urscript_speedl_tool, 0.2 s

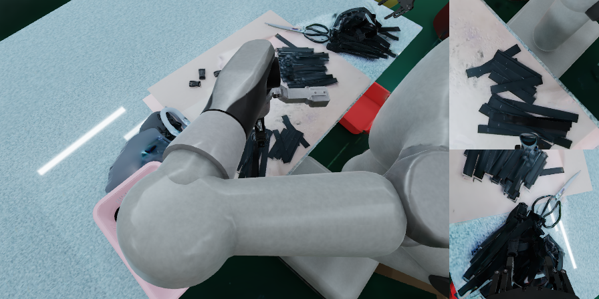R 547 623 786, -58 81 6, -42 -37 83, 45. L 97 663 330, 15 99 -3, 6 -3 -100, 25. Camera 795, 0 92 39, 100 0 0

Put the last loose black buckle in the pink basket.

speedl(in_tool([0.000, 0.000, 0.000, 0.00, 0.00, 0.00]), a=5) # right
rq_move(86) # right
speedl(in_tool([-0.262, 0.140, -0.051, -0.04, -0.07, -0.14]), a=5) # left
rq_move(218) # left
